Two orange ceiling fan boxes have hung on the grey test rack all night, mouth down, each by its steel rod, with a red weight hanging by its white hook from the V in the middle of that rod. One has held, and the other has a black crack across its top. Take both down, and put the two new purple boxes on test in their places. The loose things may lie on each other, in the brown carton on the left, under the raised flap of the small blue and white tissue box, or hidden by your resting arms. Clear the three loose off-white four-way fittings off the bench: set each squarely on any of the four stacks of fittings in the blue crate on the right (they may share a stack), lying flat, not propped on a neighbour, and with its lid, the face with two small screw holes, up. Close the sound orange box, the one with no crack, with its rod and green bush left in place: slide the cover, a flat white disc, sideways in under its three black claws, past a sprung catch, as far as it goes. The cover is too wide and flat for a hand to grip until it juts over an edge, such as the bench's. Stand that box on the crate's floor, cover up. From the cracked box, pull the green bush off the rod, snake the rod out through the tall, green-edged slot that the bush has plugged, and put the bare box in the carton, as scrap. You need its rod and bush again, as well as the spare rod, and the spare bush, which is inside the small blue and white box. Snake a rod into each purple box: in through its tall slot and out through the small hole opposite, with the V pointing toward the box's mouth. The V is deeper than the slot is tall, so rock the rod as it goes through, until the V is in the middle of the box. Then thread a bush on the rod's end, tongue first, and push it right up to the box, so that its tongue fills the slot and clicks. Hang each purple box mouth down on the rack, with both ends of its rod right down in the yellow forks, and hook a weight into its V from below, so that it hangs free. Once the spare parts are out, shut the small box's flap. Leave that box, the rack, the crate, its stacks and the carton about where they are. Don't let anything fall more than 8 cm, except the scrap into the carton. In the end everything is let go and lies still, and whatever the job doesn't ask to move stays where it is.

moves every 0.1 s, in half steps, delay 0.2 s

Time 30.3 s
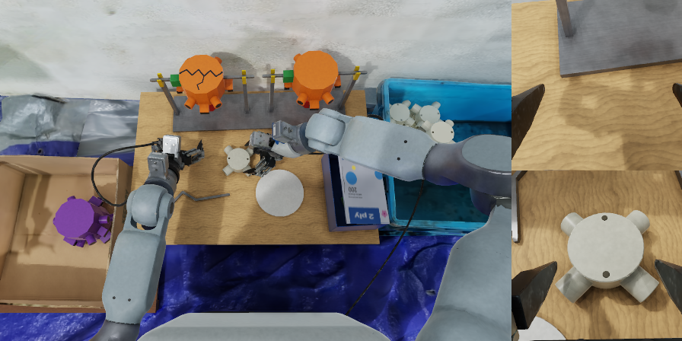C573 R489751332433574503505500600083e598640286 L449747350511561579599499488101e425698201

R484514501
R490504503502500500460
R494500500502500500460
R496498498500500500460
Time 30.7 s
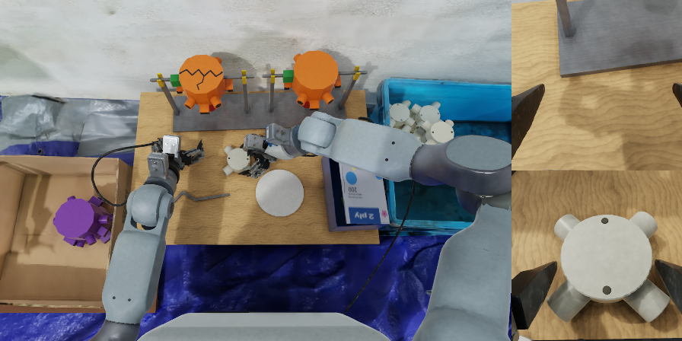C573 R486755333433574503505500600078e595643287 L449747350511561579599499488101e425698201

R496498498500500500460
R496498498500500500460
R496498498500500500460
R496498498
